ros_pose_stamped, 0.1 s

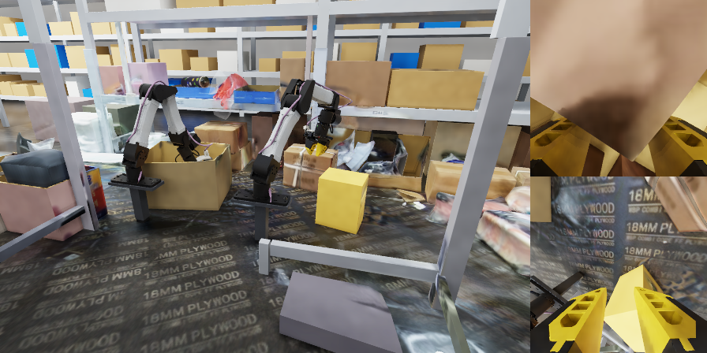R 352 -410 262, -17 22 -96, 61 -74 -28, 35. L 335 161 84, 27 -31 -91, -73 -68 1, 60. Camera -907 -541 665, 89 25 -38, 28 -96 0
right_pose: {position: {x: 0.3521, y: -0.4100, z: 0.2618}, orientation: {x: -0.932, y: -0.335, z: 0.044, w: 0.134}}
right_gripper: {position: 0.0352}
left_pose: {position: {x: 0.3353, y: 0.1609, z: 0.0844}, orientation: {x: 0.898, y: -0.387, z: 0.190, w: 0.088}}
left_gripper: {position: 0.0602}

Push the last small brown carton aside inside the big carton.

right_pose: {position: {x: 0.3477, y: -0.4270, z: 0.2720}, orientation: {x: -0.942, y: -0.314, z: 0.031, w: 0.112}}
right_gripper: {position: 0.0359}
left_pose: {position: {x: 0.3405, y: 0.1666, z: 0.0887}, orientation: {x: 0.896, y: -0.398, z: 0.181, w: 0.079}}
left_gripper: {position: 0.0601}
